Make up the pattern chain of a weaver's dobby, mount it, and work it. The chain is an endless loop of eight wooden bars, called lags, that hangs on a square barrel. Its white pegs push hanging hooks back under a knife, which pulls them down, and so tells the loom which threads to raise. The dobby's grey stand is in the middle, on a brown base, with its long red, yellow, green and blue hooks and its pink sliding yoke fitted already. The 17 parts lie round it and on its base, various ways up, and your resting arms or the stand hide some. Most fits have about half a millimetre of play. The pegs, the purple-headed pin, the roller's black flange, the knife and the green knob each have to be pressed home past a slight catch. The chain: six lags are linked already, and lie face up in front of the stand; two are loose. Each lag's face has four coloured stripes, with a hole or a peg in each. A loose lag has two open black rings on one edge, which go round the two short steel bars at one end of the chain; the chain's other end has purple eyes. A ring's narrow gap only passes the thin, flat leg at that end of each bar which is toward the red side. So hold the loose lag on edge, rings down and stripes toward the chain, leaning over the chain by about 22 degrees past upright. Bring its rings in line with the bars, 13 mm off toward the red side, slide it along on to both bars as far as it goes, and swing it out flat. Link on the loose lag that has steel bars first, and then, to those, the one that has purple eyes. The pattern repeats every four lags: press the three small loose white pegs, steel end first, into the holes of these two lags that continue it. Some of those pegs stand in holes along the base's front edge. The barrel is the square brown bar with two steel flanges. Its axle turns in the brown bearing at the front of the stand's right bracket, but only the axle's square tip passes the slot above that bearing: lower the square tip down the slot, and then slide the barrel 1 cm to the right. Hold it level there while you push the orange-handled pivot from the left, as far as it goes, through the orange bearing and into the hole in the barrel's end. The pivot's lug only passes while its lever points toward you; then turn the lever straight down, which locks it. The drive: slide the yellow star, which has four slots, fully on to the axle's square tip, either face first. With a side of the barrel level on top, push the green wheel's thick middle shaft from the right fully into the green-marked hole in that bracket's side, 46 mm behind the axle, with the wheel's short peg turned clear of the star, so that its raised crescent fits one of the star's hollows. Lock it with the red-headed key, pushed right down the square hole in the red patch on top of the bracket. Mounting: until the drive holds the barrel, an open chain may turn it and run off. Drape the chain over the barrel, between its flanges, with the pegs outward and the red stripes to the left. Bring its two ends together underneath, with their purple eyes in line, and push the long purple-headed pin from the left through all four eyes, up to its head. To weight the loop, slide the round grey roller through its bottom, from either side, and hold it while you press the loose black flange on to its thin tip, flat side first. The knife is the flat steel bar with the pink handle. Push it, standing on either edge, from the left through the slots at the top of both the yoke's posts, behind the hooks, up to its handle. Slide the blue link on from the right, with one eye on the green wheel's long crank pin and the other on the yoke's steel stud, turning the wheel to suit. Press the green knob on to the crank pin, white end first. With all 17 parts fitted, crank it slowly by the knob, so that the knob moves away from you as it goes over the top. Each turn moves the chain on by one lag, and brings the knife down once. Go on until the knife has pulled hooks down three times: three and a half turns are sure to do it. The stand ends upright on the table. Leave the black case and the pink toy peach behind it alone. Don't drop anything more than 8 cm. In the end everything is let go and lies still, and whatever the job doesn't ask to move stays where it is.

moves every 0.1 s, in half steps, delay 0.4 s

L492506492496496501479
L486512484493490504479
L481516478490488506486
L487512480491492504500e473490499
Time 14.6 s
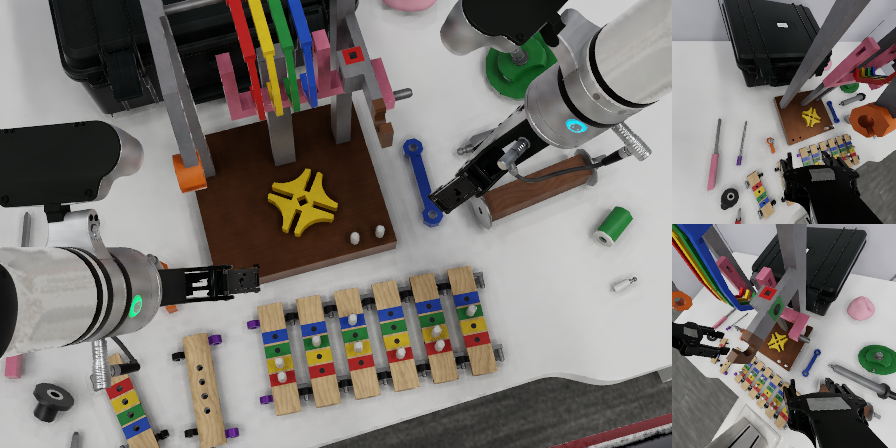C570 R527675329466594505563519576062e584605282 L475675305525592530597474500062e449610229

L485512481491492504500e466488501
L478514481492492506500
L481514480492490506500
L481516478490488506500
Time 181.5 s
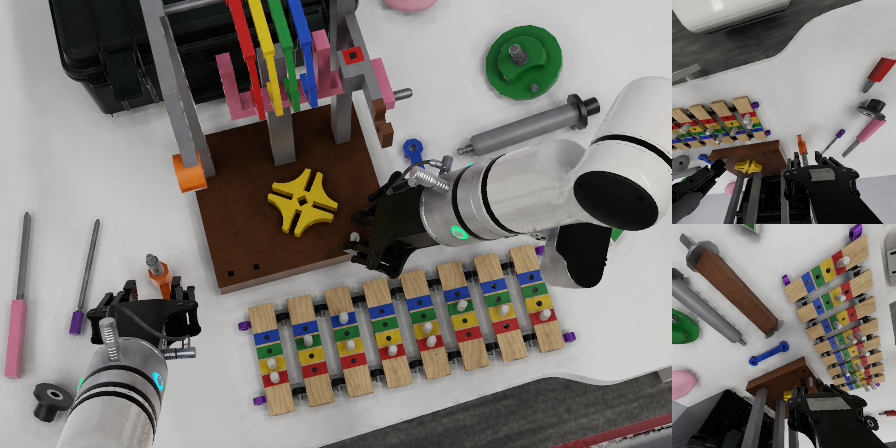C570 R505693322452586516475504403024e588602286 L460691308494577564400499491036e443608211

R498506499
R499506498
R497504497
R497502497e498494508
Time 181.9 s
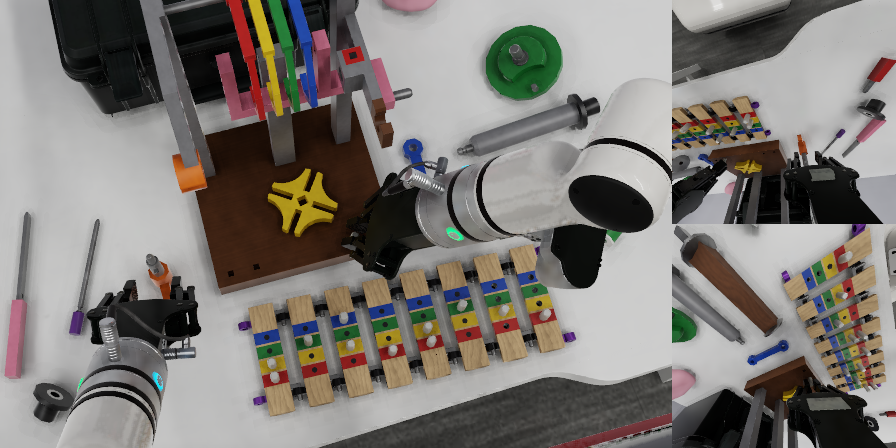C570 R504693322452586516476504403013e588601287 L460691308494577564400499491036e443608211

R496502499e497494510
R497502503
R498502501500500500487
R497500497500500500487
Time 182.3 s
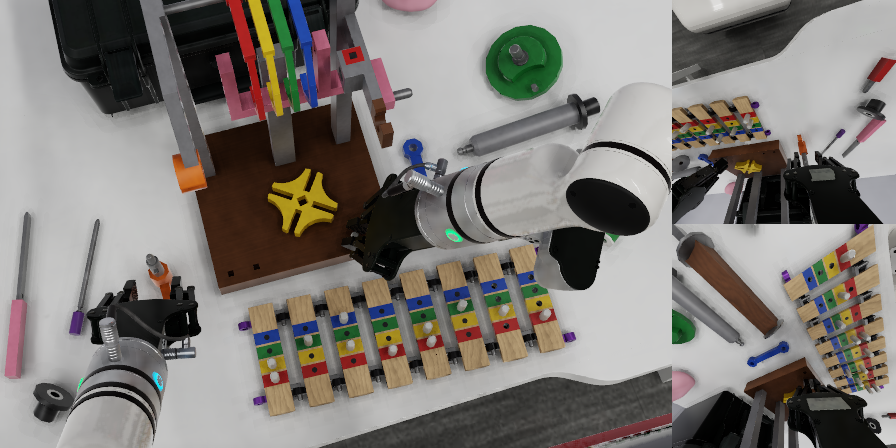C570 R504694322452586516475504403013e587601287 L460691308494577564400499491036e443608211

R497500497500498500493
R499500498500498500493
R498500499500500500493
hold
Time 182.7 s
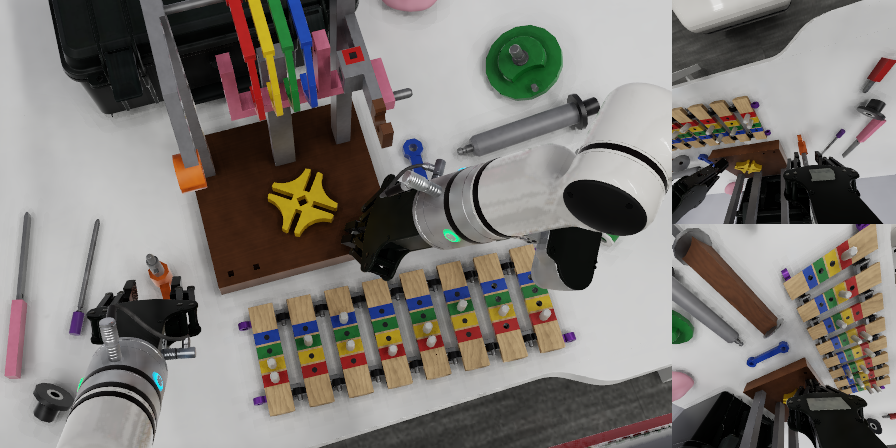C570 R503695322452586516475504403007e587600288 L460691308494577564400499491036e443608211

hold
hold
hold
hold
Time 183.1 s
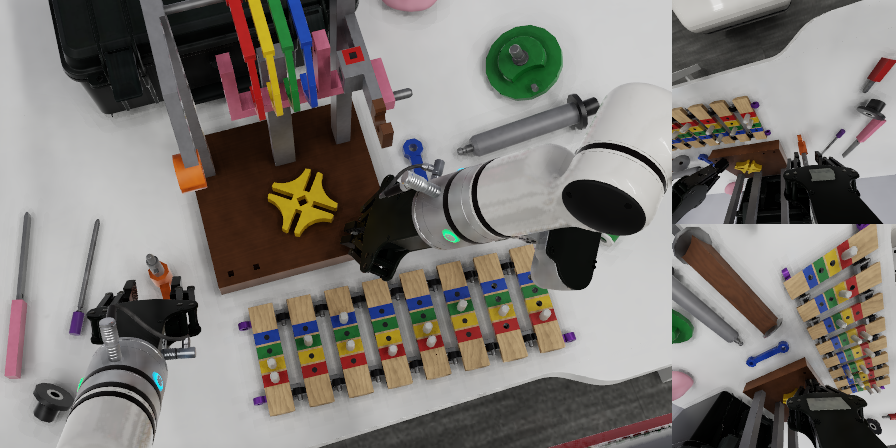C570 R503695322452586516476504403007e587600288 L460691308494577564400499491036e443608211

R514478494
R530456490498500501493
R540470491
R542494497499504498494
R537504494
R536504491
R537504494
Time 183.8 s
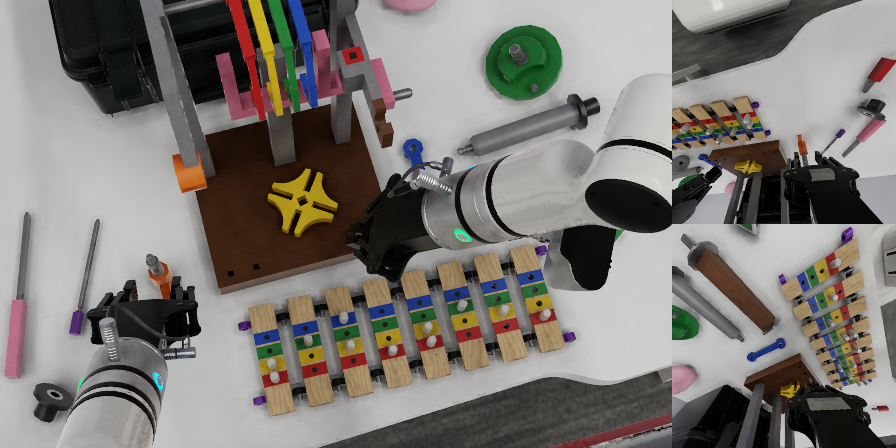C570 R505689321451586515476503403007e592600288 L460691308494577564400499491036e443608211

R535504493498502499494
R533502493
R527502493
R526502495
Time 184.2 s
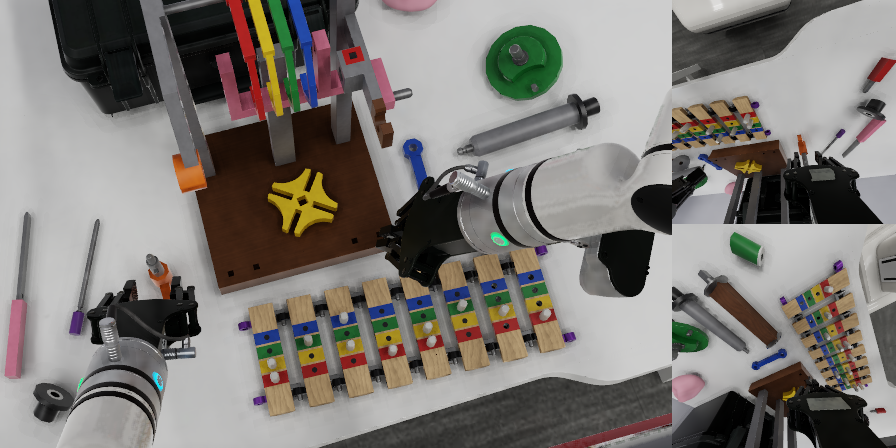C570 R512689319452586515475503403007e598599287 L460691308494577564400499491036e443608211

R529502494
R534504491498502499494e524502480
R534504491e525502478
R534502491
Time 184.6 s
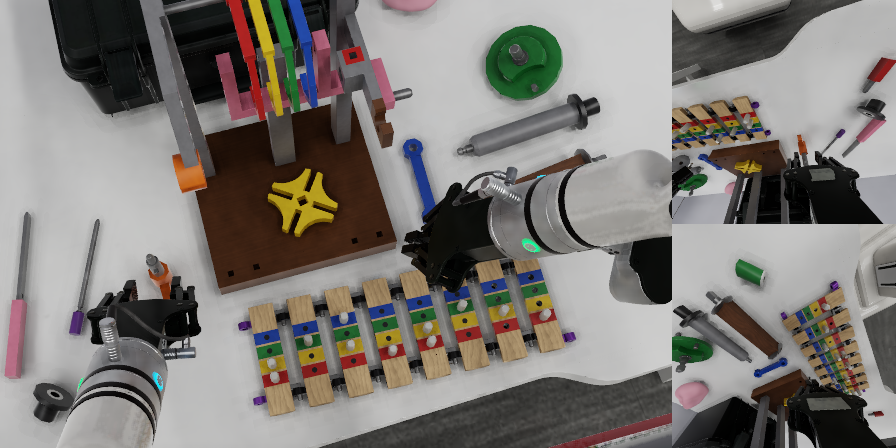C570 R517689318452586515474502403007e603599285 L460691308494577564400499491036e443608211

R536502491498504499494
R533502493
R527502493
R524504494
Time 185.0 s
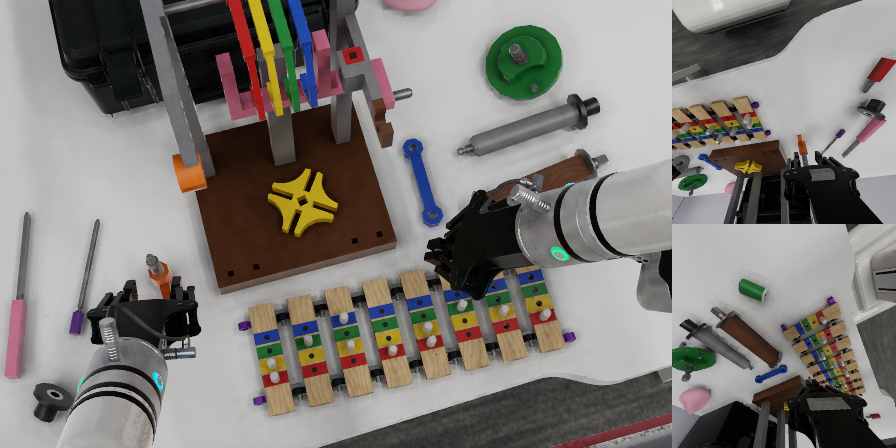C570 R523689316452586514474502403007e607599282 L460691308494577564400499491036e443608211

R523504492
R525504492
R523504494498502499494
R520504495
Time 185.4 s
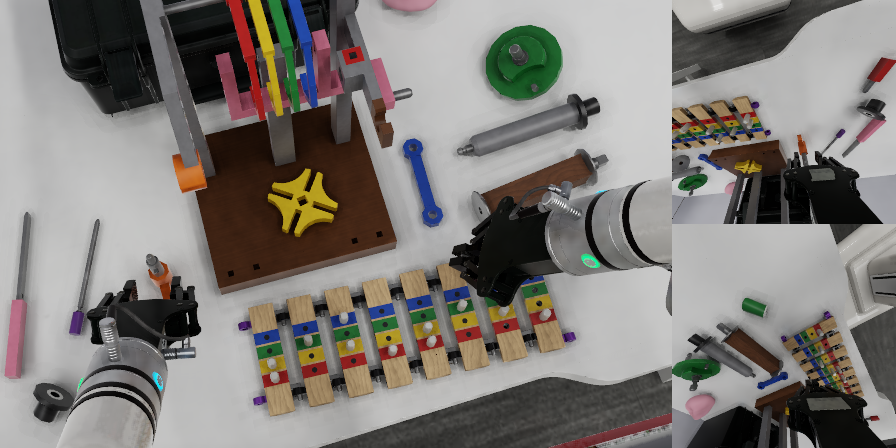C570 R528689315452586515473501404007e611598280 L460691308494577564400499491036e443608211

R518504495
R516504494
R516504494
R514502496
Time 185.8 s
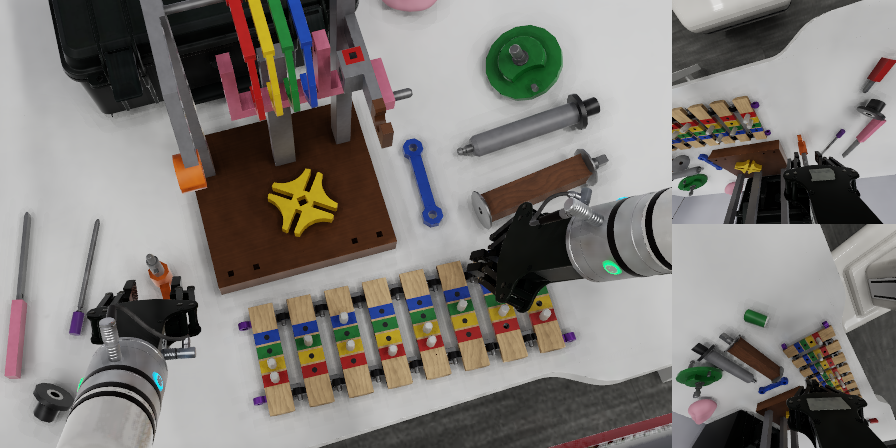C570 R532690314452587515472501404007e614597279 L460691308494577564400499491036e443608211

R513502497
R509502498
R505504497
R505508497
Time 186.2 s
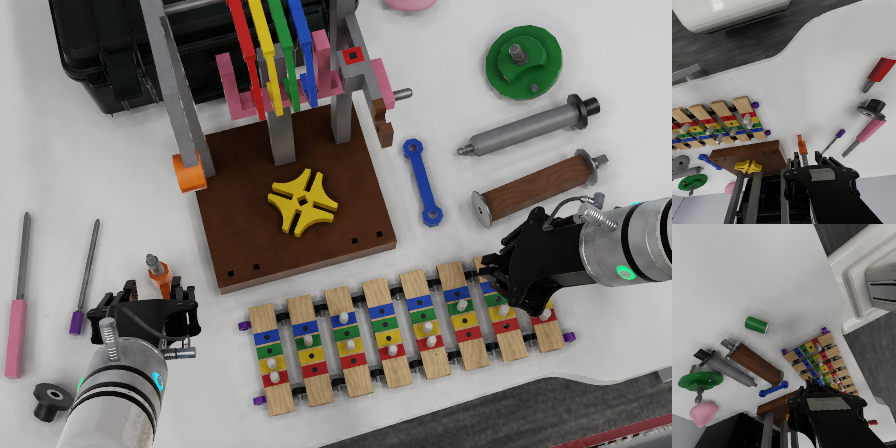C570 R534690313452587515472501404007e616596278 L460691308494577564400499491036e443608211

R505510497
R503508497
R501506496
R502508499
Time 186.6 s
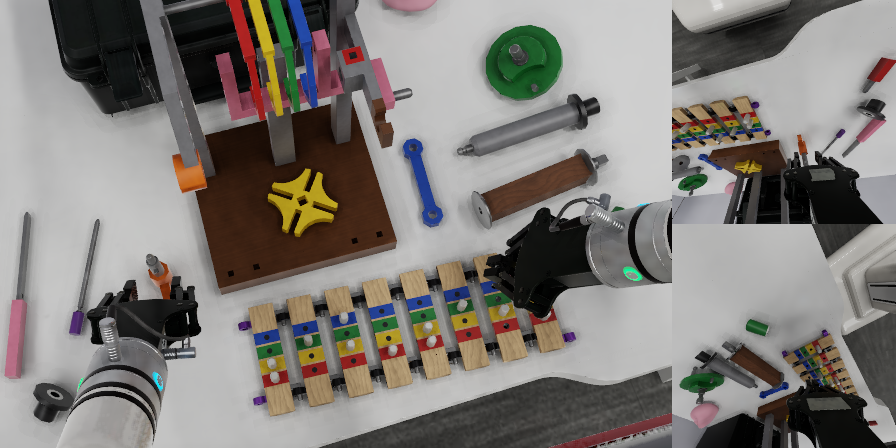C570 R535691313452587515472501404007e617596277 L460691308494577564400499491036e443608211

R502508499
R502508499
R501506498
R501508498
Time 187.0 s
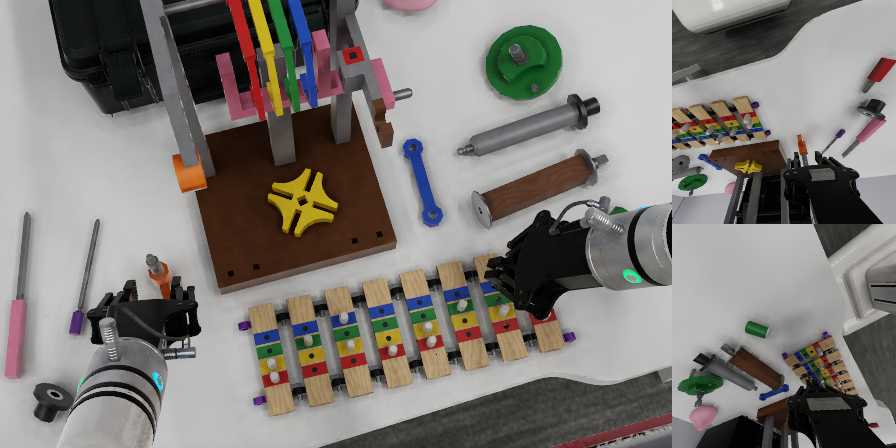C570 R535692313452587515472501404007e616596277 L460691308494577564400499491036e443608211

R501508498
R501506498
R501504498
hold
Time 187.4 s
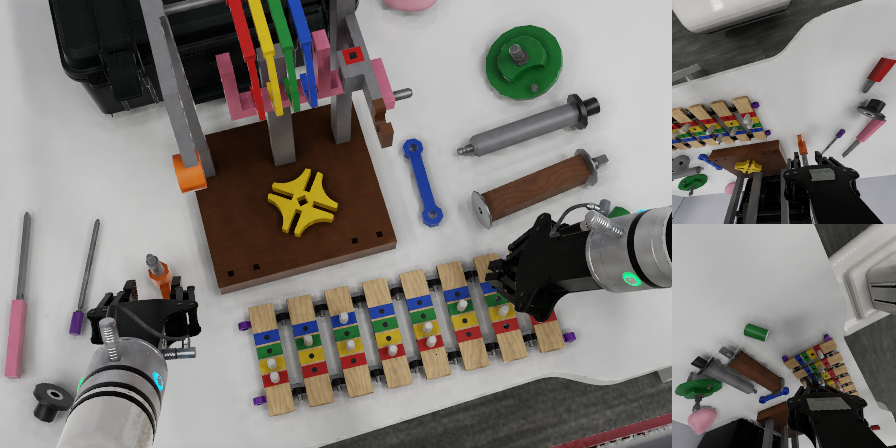C570 R536693313452587515472501404007e616596277 L460691308494577564400499491036e443608211

hold
hold
hold
R502502499499500498494
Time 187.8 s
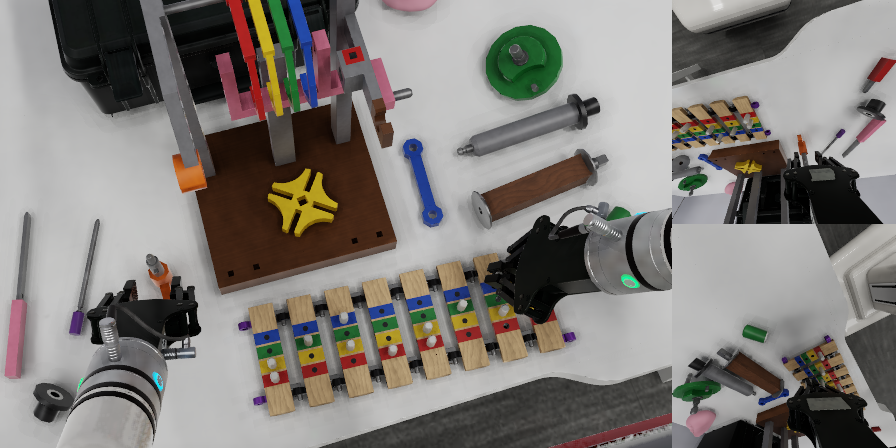C570 R536694313452587515472501404007e616597277 L460691308494577564400499491036e443608211

hold
R502502501
R499504502
R499506502
R498504499
R500504500
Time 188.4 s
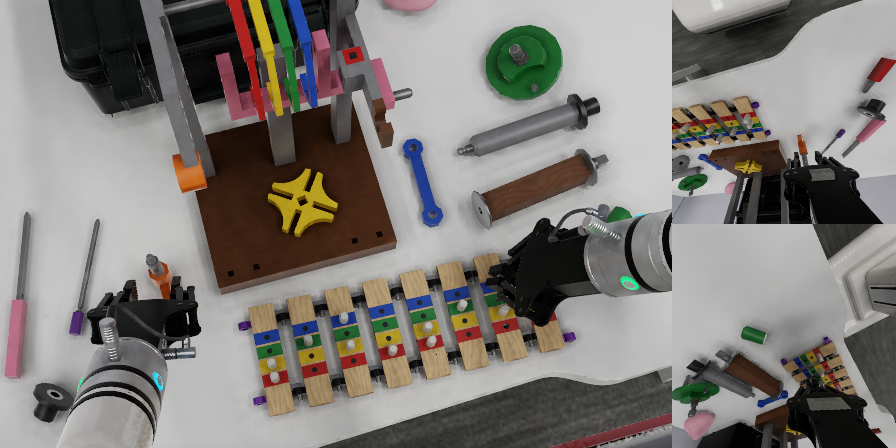C570 R536695312453587514472500404007e615597277 L460691308494577564400499491036e443608211

R499504502
hold
R498500501
R500502500
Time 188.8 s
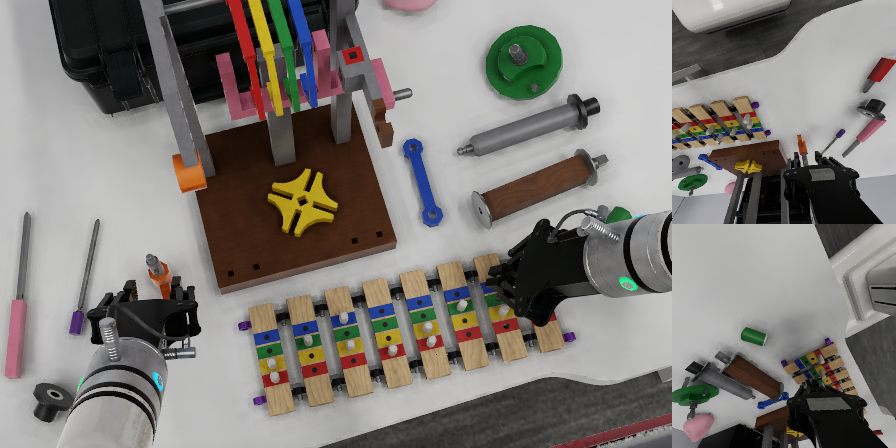C570 R536696313453587514472500404007e615597277 L460691308494577564400499491036e443608211

R498502499
hold
R500502500
hold
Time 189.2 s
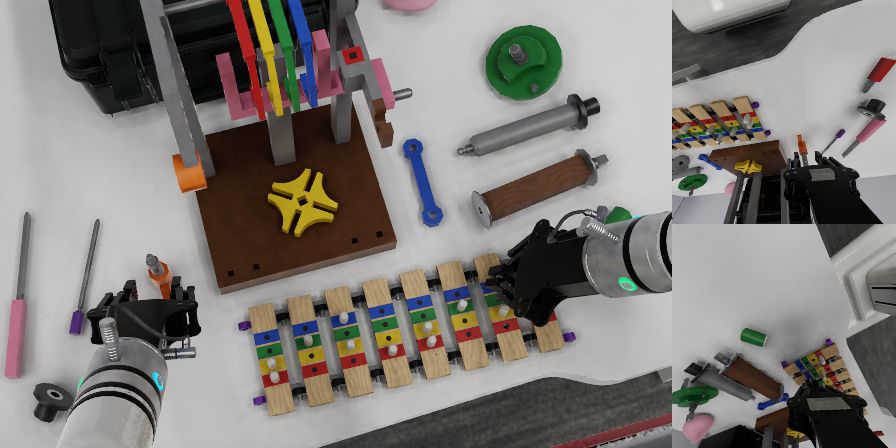C570 R536696313453587514472500404007e615597277 L460691308494577564400499491036e443608211

R500502500
R500502500
R502502501
R502502501
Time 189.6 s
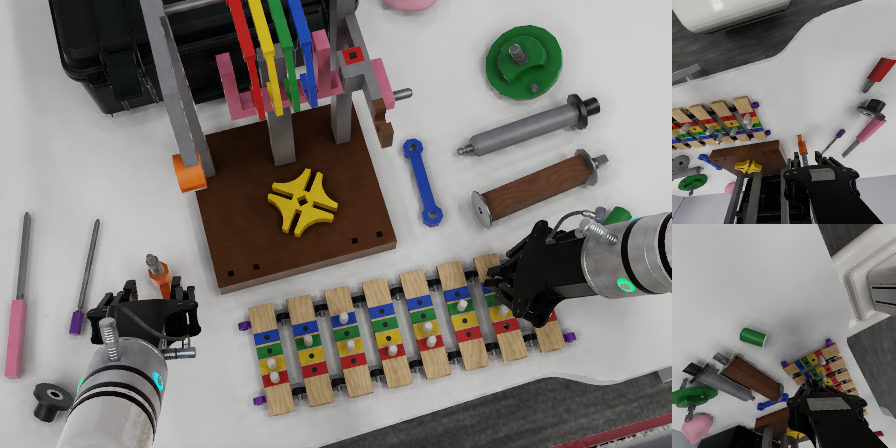C570 R536697313453587514472500404007e614598277 L460691308494577564400499491036e443608211

R502502501
R500502500
R500502500
R500502500
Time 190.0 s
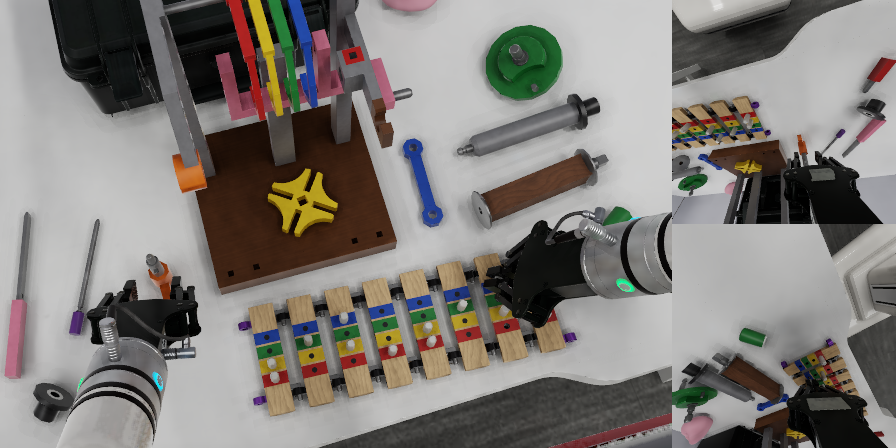C570 R536697313453587514472500404007e614598277 L460691308494577564400499491036e443608211

R502504501
R502506501
R502506501
R502506501
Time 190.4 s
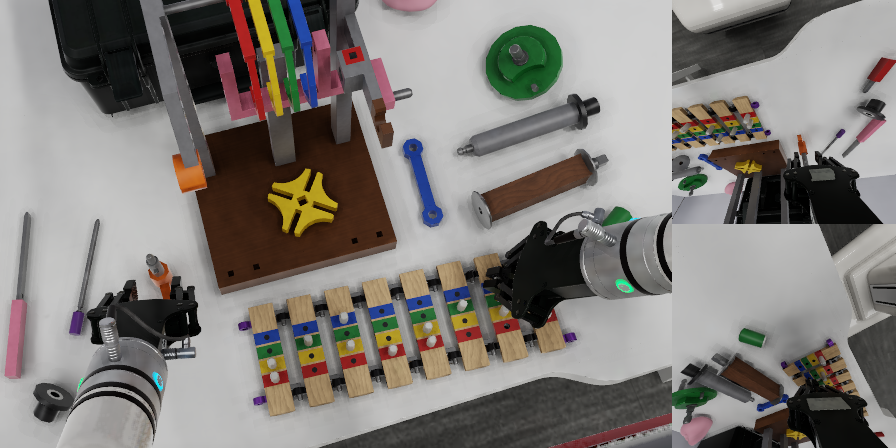C570 R536697313453587514472500404007e614598277 L460691308494577564400499491036e443608211

R502506499
R504506499
R504504499
R504502499
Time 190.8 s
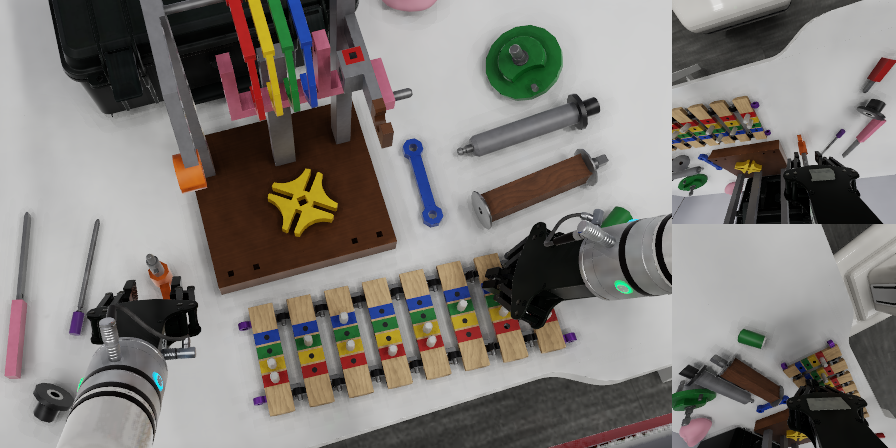C570 R536698313453587514472500404007e614598277 L460691308494577564400499491036e443608211

R504502499
R504502499
R504502499
R504502499
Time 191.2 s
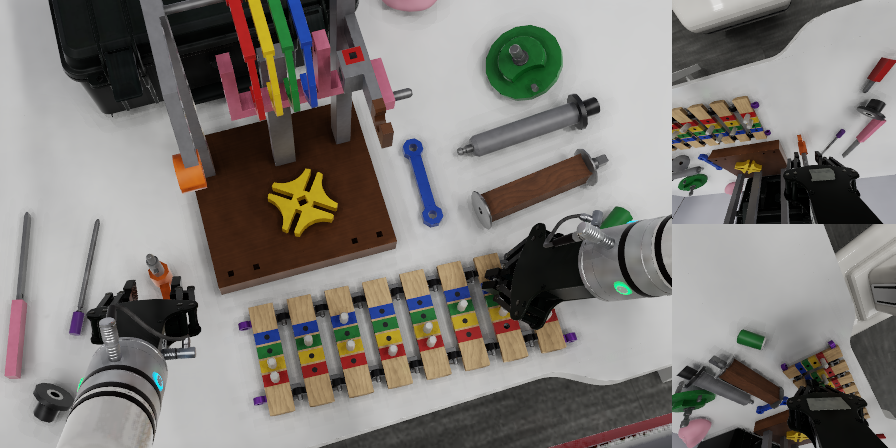C570 R536699313453587514472500404007e613598277 L460691308494577564400499491036e443608211

R504502499
R502502499
hold
hold
R500500500
R500500500500500500514
R500500500500500500506
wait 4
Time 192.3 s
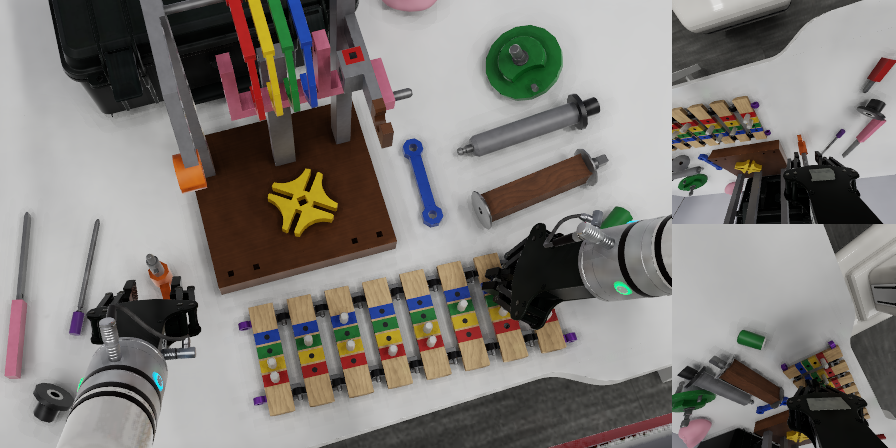C570 R536699313453587514472500404011e613598277 L460691308494577564400499491036e443608211

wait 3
R509482498
R518464495
R531458494
R533456495
R521474498
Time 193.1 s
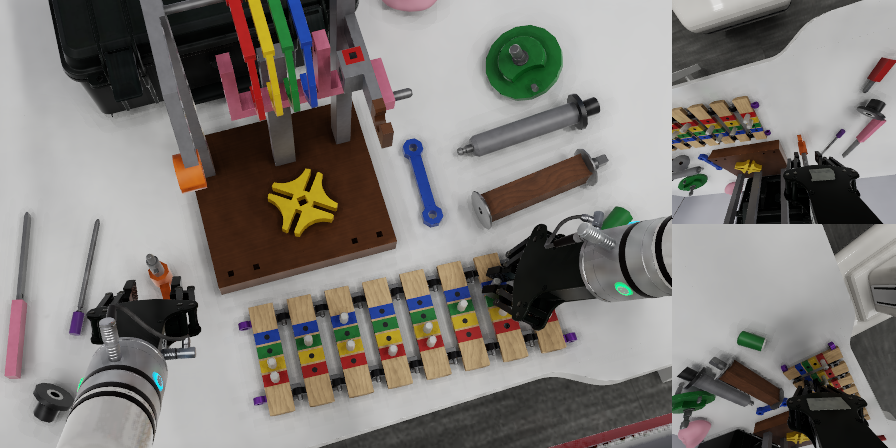C570 R536698312453587514472500404013e614598277 L460691308494577564400499491036e443608211

R510494501
hold
hold
hold
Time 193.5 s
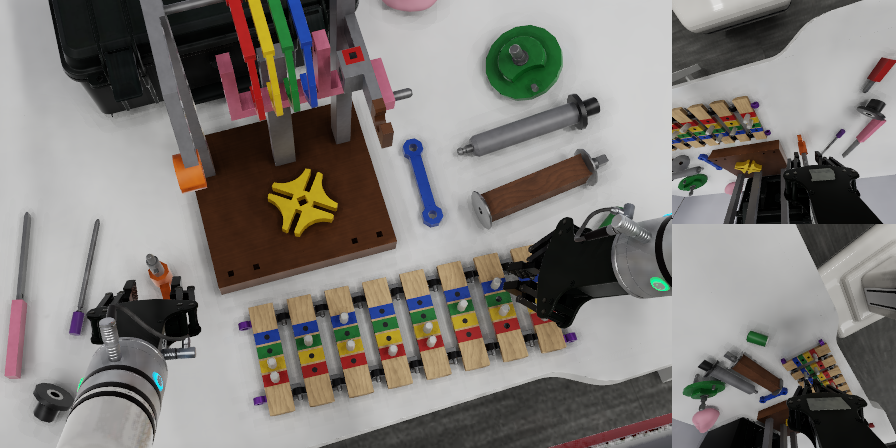C570 R540690311453587514472500404013e620594276 L460691308494577564400499491036e443608211

L500508508
L498512514
L499512518
L501512517
L502512515
L503508513
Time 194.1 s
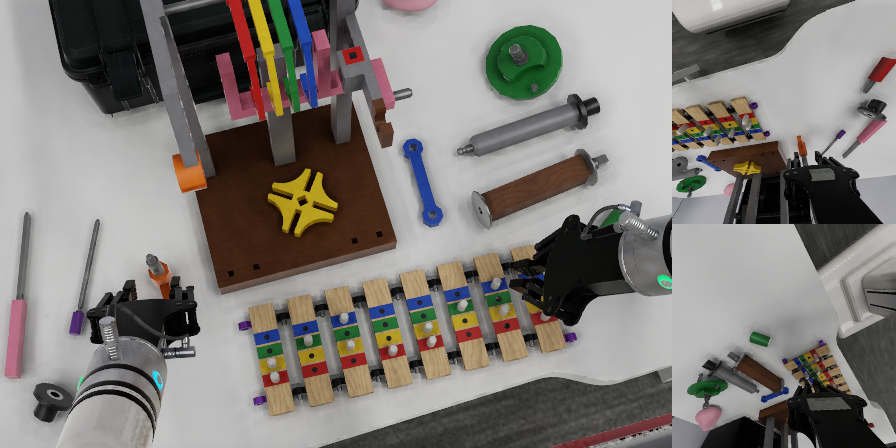C570 R541690311453587514472500404013e621593276 L459692309493577564400499491036e443609212

L501508513
L502506509
L502506507
L502506507
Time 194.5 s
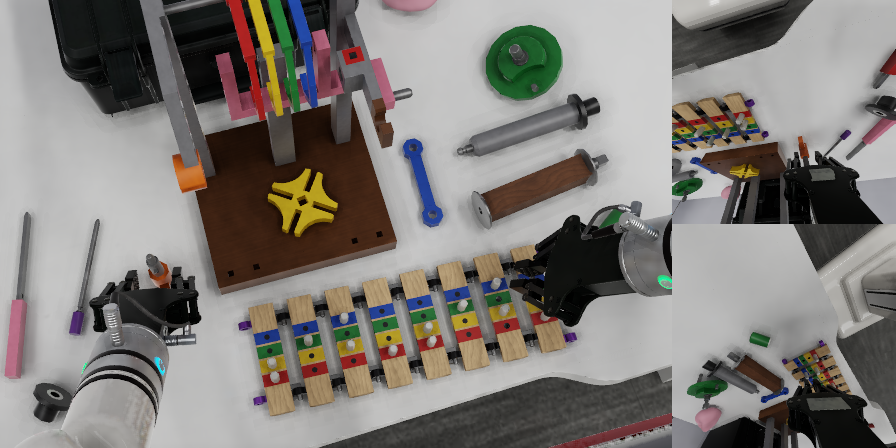C570 R541690311453587514472500404013e621593276 L459694312493577564400499491036e444609215

L502506509
L500506508e494498515
L502506507e492496514
L501506504
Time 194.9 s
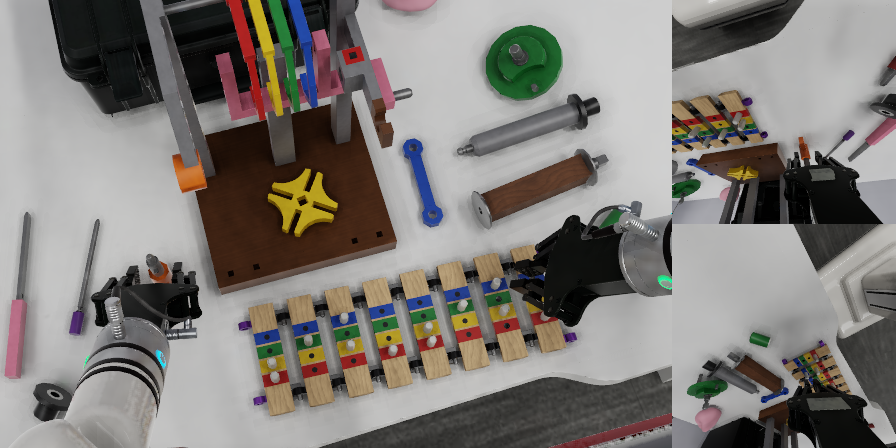C570 R541690311453587514472500404013e621593276 L459696313493577563400499491036e444609217

L499506504
L499506504
L503504505
L503502505502500501487
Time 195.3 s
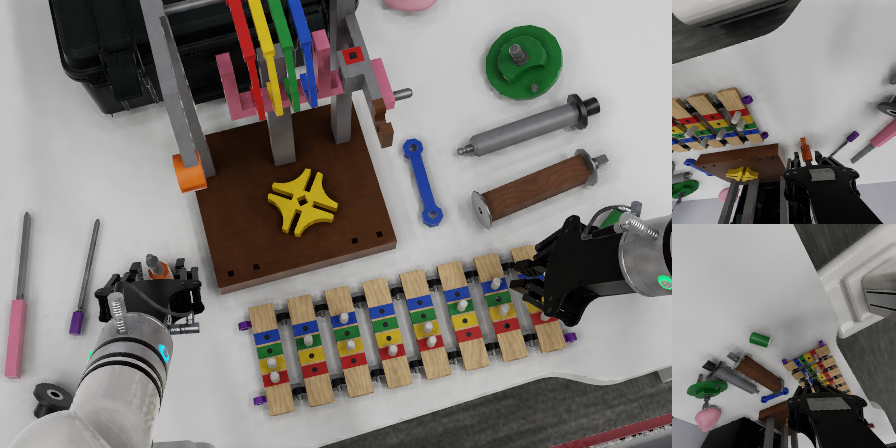C570 R541690311453587514472500404013e621593276 L459697314494577564400500490036e444609219

L503504505502500501487
L501506502501500498491e495498511
L499506502e492496512
L499504504
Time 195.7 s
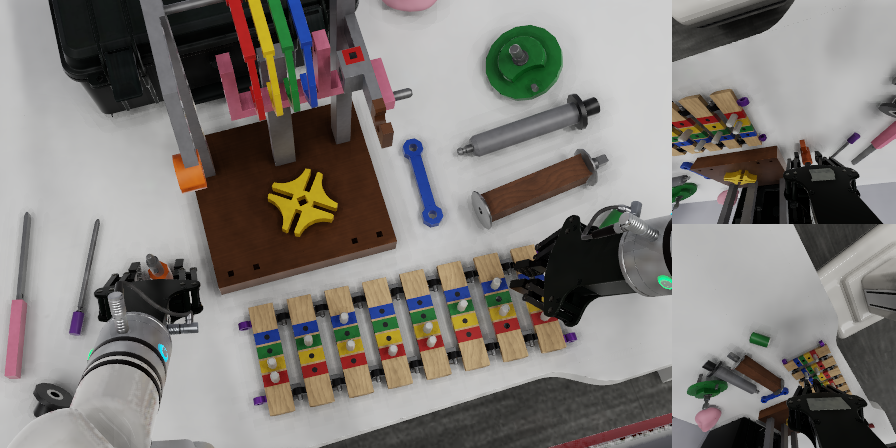C570 R541690311453587514472500404013e621593276 L459698315493577564400499491034e444609220

L499506502
L501504502
hold
hold
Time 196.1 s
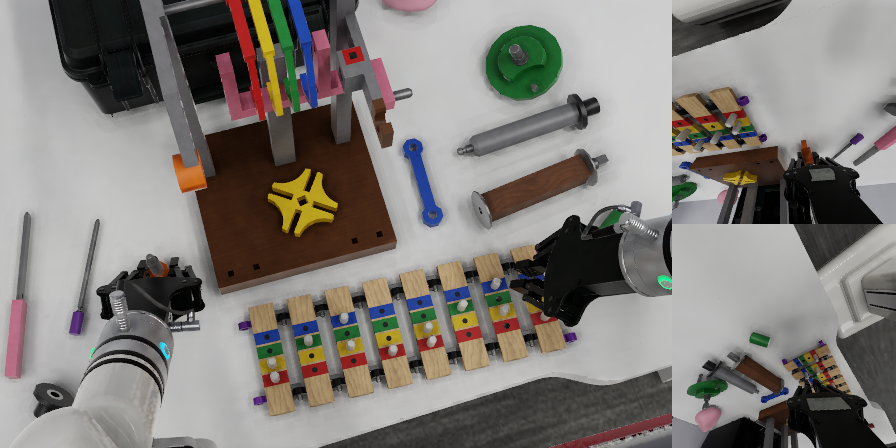C570 R541690311453587514472500404013e621593276 L459699315494577564400500490024e444609221

L501502502
L501502502500500500484
L501500502500500500484
L501498502500500500489
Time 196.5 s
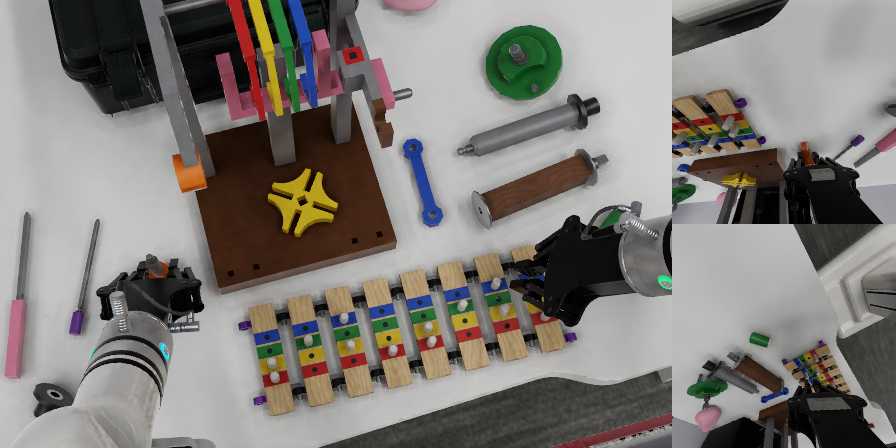C570 R541690311453587514472500404013e621593276 L459700315494577564400500491024e444609221

L500500500500500500489
L500500500500500500489
hold
hold
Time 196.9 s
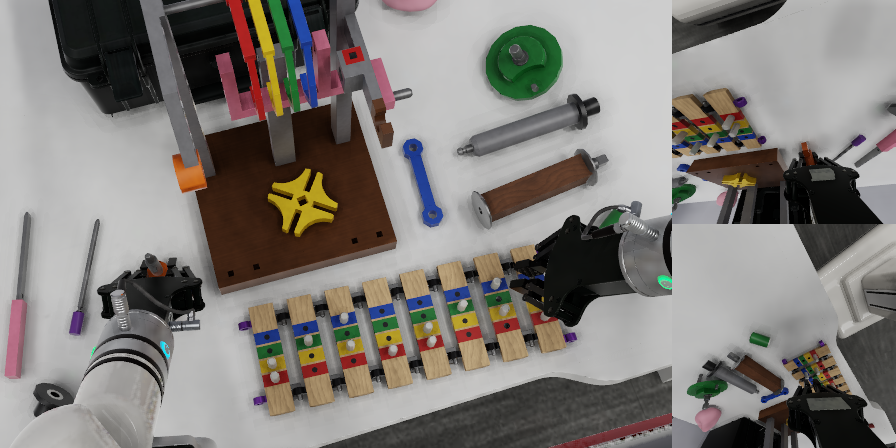C570 R541690311453587514472500404013e621593276 L459700316494577564400500491019e444609222

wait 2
R491494495499496502507 L501488498
R481488493501494504507 L501478496
R474484495502492507505 L500474494
R473482494502492507500 L498474491
R473482494501492504500 L498474491
R473482492501490504500 L498474491
R479488494501492504500 L498482493
R480488496501494504500 L500490492500506500490
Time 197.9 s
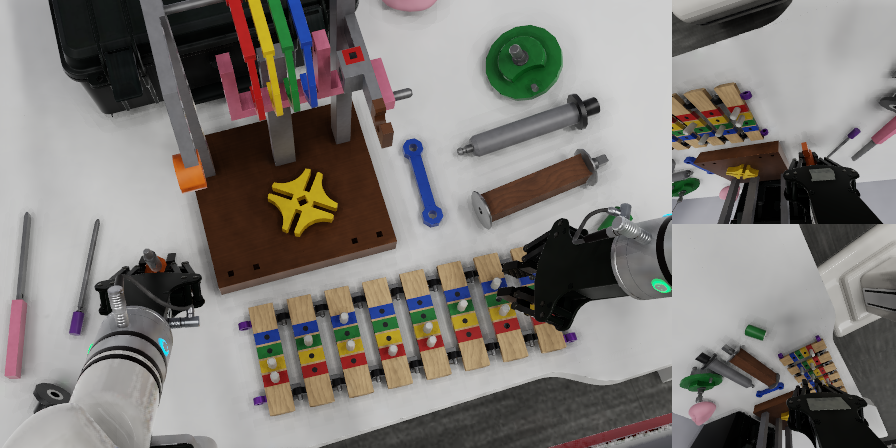C570 R538688310450586512475500403018e621593276 L459696316494576564400500491019e442608221

R476486495501494504500 L503494490500510500490
R473482494501492504500 L503496490500510500490
R471482492500490506500 L505494491502510501490
R471484492502490507500e493506502 L503494490502510501490
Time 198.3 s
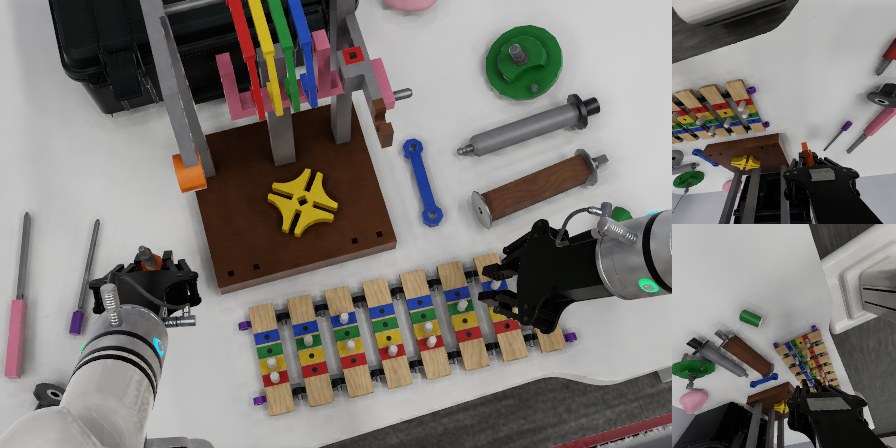C570 R533685308447584510481499402018e620592278 L459691315494576564400500492019e439607219

R475484493503492505500e494506498 L503494490500510500490
R474484490501494504500 L505494491501510498490
R474484490501492504500 L506494493502510499490
R480488496501494504500 L504496495502506501490
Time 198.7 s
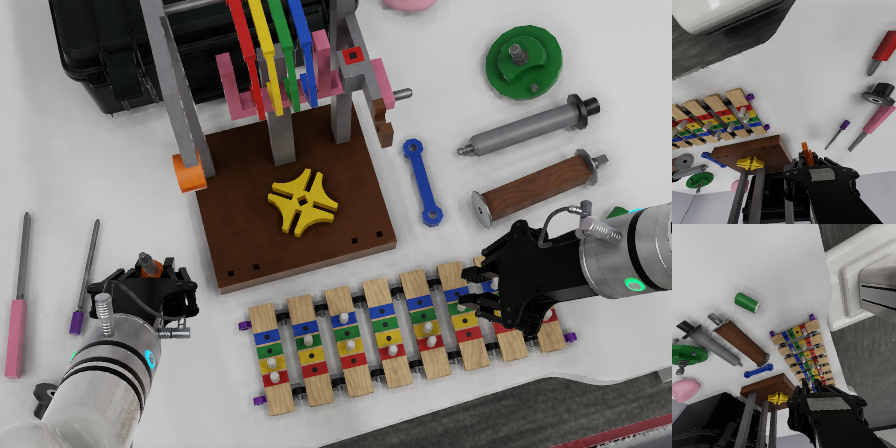C570 R528682307444582507487499401018e619592280 L460690313499576565400500498019e436605218

R481488495501494504500 L502498492500506500490
R477488493501494504500 L502496492500508500490
R471484492500492506500 L502496492500510500490
R469482491500492506500 L506496493502512501490
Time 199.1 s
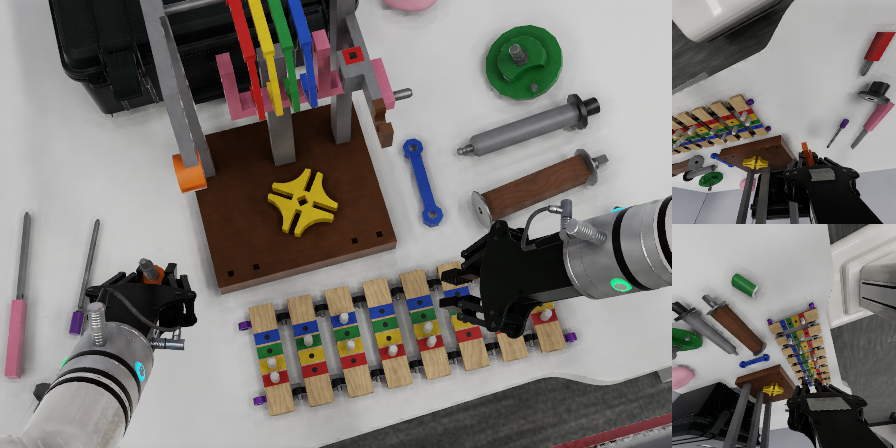C570 R523680305441581505491500400018e617593281 L461689311503575566400500504019e432603217

R473484494501492504500 L504496493502510501490
R473484492501492504500 L504496493500510500490
R473484492500492506500 L505498491500510500490
R474484490500492506500 L504496493502510499490
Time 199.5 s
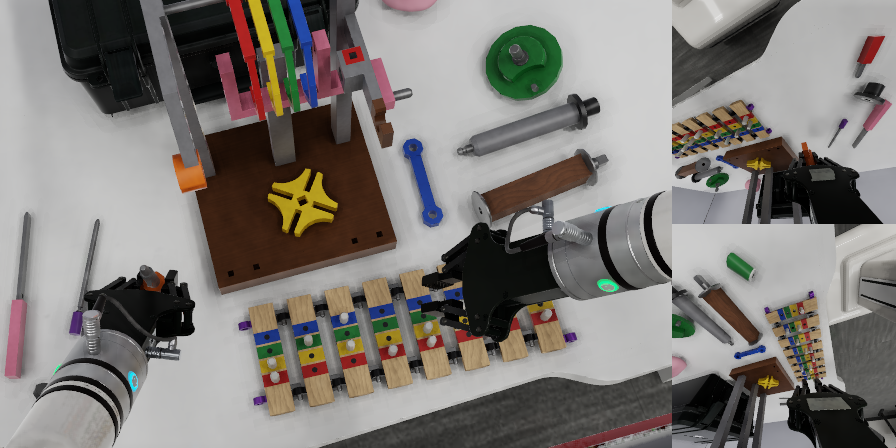C570 R519677304438579502496500400018e616593283 L461688310507575566401500510019e430601216

R483488495501496504500 L504498495501506498490
R481488495501494504500 L500498494500506500490
R477486493503492505500 L502498492500510500490
R471484492503492505500e487510501 L502496492502512501490
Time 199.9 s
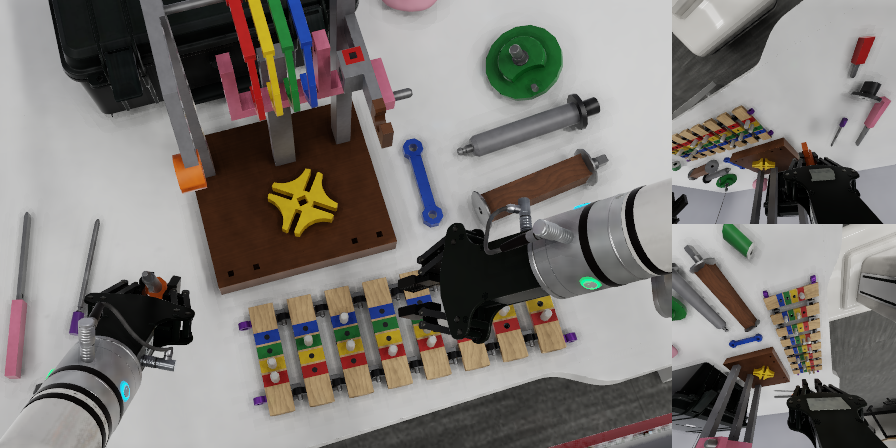C570 R514675302436577499501500400018e614593285 L462688309512575566401500517019e427599216

R471484492502492507500e488510499 L504496493502510501490
R469482491500492506500 L503498490500510500490
R473484492500494506500 L503498490500510500490
R471482492502492507500 L502496492502510501490
